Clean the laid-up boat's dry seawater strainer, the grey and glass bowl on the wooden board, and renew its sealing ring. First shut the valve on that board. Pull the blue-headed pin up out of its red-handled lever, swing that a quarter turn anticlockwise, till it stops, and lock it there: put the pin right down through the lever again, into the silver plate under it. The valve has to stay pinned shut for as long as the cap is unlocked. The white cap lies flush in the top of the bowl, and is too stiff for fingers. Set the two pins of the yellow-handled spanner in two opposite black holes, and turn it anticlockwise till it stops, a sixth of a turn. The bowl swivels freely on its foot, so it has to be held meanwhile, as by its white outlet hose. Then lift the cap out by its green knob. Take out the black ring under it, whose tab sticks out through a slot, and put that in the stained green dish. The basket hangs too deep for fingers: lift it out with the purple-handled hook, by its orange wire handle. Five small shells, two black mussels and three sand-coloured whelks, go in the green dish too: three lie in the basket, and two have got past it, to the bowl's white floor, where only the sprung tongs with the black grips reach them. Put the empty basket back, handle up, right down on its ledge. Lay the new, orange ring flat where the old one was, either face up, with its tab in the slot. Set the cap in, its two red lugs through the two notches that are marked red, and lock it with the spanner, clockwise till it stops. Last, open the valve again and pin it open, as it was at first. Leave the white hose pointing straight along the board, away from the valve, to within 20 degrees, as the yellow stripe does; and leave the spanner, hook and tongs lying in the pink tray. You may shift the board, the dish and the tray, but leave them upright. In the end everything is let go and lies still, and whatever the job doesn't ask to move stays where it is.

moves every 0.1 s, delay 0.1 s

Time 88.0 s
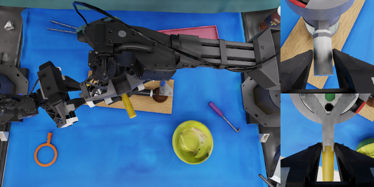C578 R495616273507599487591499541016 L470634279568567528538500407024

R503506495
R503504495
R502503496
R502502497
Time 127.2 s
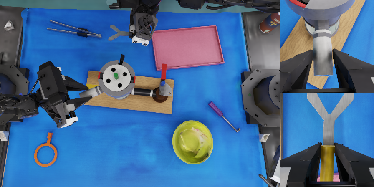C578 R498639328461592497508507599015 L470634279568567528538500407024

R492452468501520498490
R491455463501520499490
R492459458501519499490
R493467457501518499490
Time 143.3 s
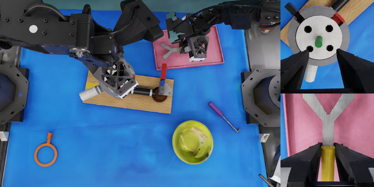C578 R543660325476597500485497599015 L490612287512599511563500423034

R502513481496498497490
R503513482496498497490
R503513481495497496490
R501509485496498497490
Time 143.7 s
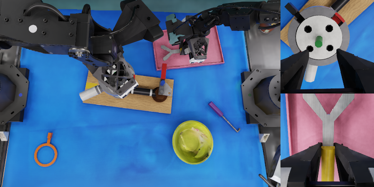C578 R544661323477597498484498599015 L490612287512599511563500423034

R500505490498498498490
R501502496
R501501499
hold
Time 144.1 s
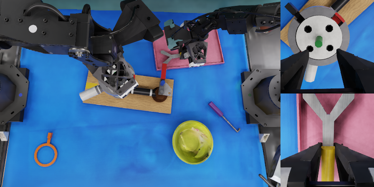C578 R544663320479598496483501598015 L490612287512599511563500423034

hold
L497510503500499502500
L494518505500499503500
L493522506500499504500
L492520505500499504500
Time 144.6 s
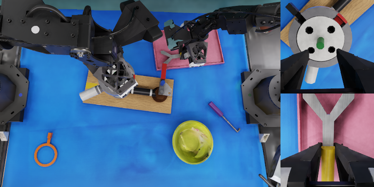C578 R544663320479598495482501598015 L490614288511599511564501423034

L496518502
L498518500
L499517500500500501500
L499518501
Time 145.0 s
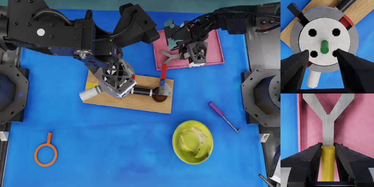C578 R544663320479598495482501598015 L489618289511599511564501424034

L500517500
L500517500500500501500
L500515500
L501512501500500501500
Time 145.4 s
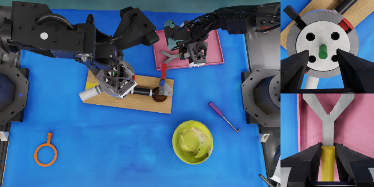C578 R544663320479598495482501598015 L490620289512599511564500423034

L500510500
L499510500
L498511500
L497511500
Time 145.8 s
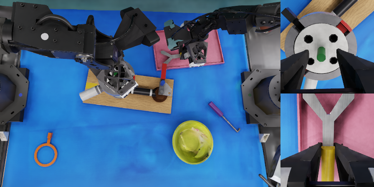C578 R544663320479598495482501598015 L491621289514598511564499423034

L498510500
L498510500
L498508500
L499504500
L499503500500500500466
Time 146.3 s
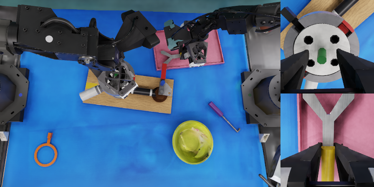C578 R544663320479598495482501598015 L490623289512599511564500423034

L499501501500499500466
L500499501500499500481
L500499500500500500491
L500499500500500500491
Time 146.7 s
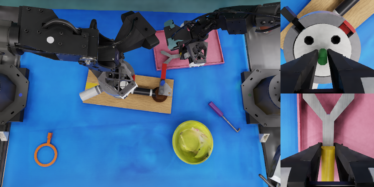C578 R544663320479598495482501598015 L490623289511599511565501424011

L500499500500500500491
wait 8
L505495500500500497491
L508490500500500495491
L504480500500500498491
L499471500500500500491
L499476500
L500485500
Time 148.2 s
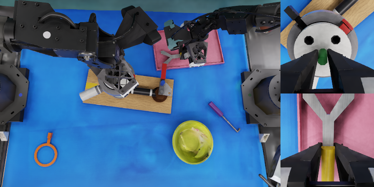C578 R544663320479598495482501598015 L490619289510599511565501424010

L501491500
L500493500
L501493500
L501493500
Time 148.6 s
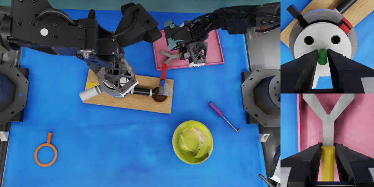C578 R544663320479598495482501598015 L490617289510599511565502424010

L501495499
L500496500
hold
hold
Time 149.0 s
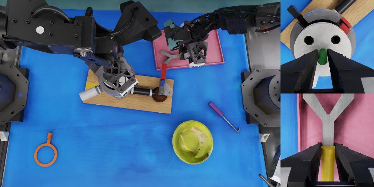C578 R544663320479598495482501598015 L490616289512599511565501424010

hold
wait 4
R500500499500500500514 L503488492500500499491
R500500499500500500511 L505475485500500497491
R500500500500500500508 L507466479500501496491
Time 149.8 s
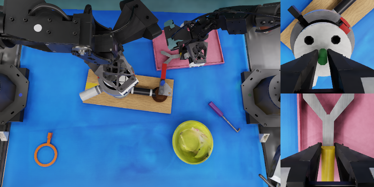C578 R544663320479598495482501598020 L490613289513599511565500424010

L505474481500502497491
L501479474500501499491
L498482468500500501491
L496482461
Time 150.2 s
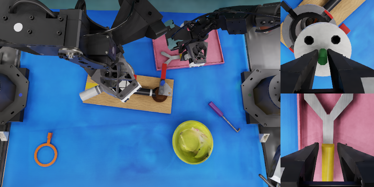C578 R544663320479598495482501598024 L492604283516598510565497424010

R498494501501500502500 L493493456500502504491
R495487503502500503500 L490505457501501507491
R492481505502500504500 L489513458502501508491
R494478504502500504500 L493525465502501507491
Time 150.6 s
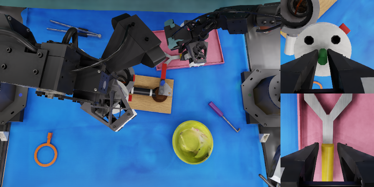C578 R544662320478597496482500598024 L489600269513599510565499424010

R494476504502500503500 L496535470502501505491
R495476504502501503500 L497543475502500504491
R489472502502497502500 L497548480502500503491
R484468499503493501500 L497549483502501503491
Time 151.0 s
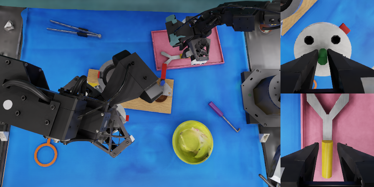C578 R543656321477597496482500598024 L488609260510599511565502424010

R480467496503490500500 L497551484502501503491
R484475496503492501500 L497538489502501503491
R482477496503491501500 L496537489501501503491
R480478496503489501500 L496542489501500503491
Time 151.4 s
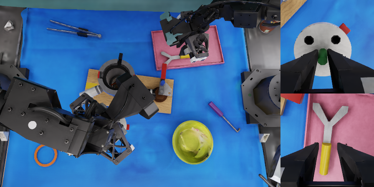C578 R539649319479598496472498596024 L488621256510599511565502424010

R476476494504486500500 L496549487502500503491
R482484495503490500500 L495537489502501503491
R481485495503489500500 L495537489502501503491
R479485495502487499500 L495542490502501503491
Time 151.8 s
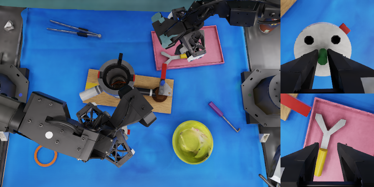C578 R533643318480598496460496592024 L488632252510599511565502424010

R476482493503485499500 L495549488502501503491
R482486494502490500500 L494537491501501503491
R482486494502490500500 L493537492501501503491
R479484494502488500500 L494543494502500503491
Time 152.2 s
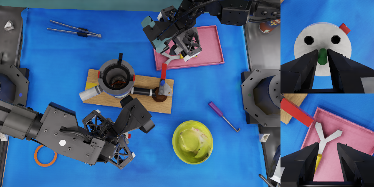C578 R528639316483598495448495585024 L489643250510599511565502424010

R475482492503485499500 L493551493502500503491
R481487493502489500500 L492537495502501503491
R477483492502487500500 L495531496501501501491
R471478491502483499500 L498531496501501500491
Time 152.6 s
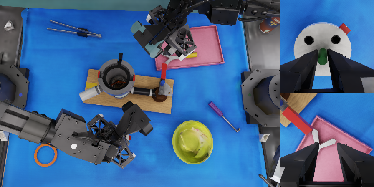C578 R522635314485599494436495577024 L489654248510599511565502424010

R465474488503478499505 L498526496
R464473485503477499505 L497517497500501500491
R464472485502477499500 L494511498
R466473487502479499500 L493510498
